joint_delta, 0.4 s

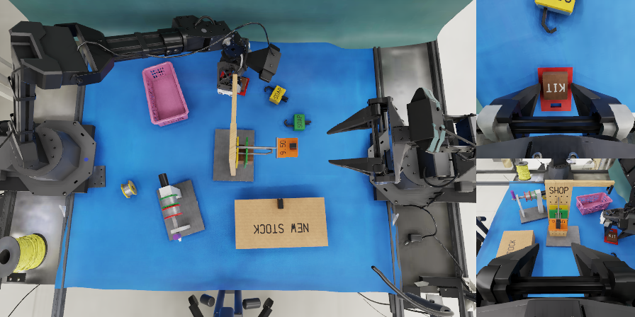R joints 2 -58 62 3 18 -4, -4 -202 255, -2 91 -41, 100 2 1, 50. L joints 29 37 -14 -8 55 47, 235 -13 25, -4 -16 -99, -97 26 0, 48. Camera -132 -15 771, 19 0 -98, 2 -100 1

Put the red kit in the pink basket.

R498522499492499510499 L501505499499500498499
